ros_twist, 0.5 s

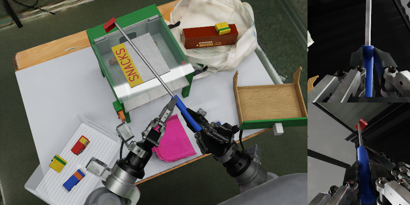R 330 -123 268, 78 45 43, 8 62 -78, 16. L 364 -104 281, 54 -79 29, -38 9 92, 16. Camera 107 48 979, 36 -14 -92, -37 -93 0

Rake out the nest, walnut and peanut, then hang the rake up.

right_twist: {linear: {x: 0.000, y: 0.003, z: -0.003}, angular: {x: 0.00, y: 0.00, z: 0.01}}
right_gripper: {position: 0.000}
left_twist: {linear: {x: 0.000, y: 0.001, z: 0.000}, angular: {x: 0.00, y: -0.01, z: 0.00}}
left_gripper: {position: 0.034}
